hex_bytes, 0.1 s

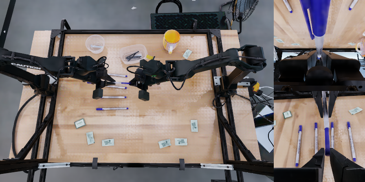R -30 820 304, -80 60 3, 4 0 100, 7. L -116 818 307, 76 65 -1, 2 0 100, 8. Camera 972, -1 95 31, 100 1 0

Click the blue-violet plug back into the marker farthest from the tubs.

800800800800800800FFF800800800800800800FFF
